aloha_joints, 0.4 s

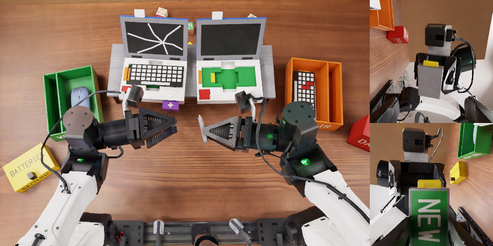R joints 19 61 27 18 -61 69, 214 -18 248, 15 98 -13, 11 -15 -98, 33. L joints -5 65 23 36 77 -82, 230 66 252, 15 -99 -1, -5 -2 100, 62. Camera 24 27 902, 31 1 -95, -2 -100 -2
[-0.084, 1.132, 0.397, 0.622, 1.342, -1.425, 0.65, 0.338, 1.059, 0.473, 0.317, -1.061, 1.202, 0.35]

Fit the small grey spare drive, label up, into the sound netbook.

[-0.041, 1.485, 1.021, -0.690, 1.411, -0.236, 0.66, 0.229, 1.291, 0.850, -0.338, -1.175, 0.278, 0.00]
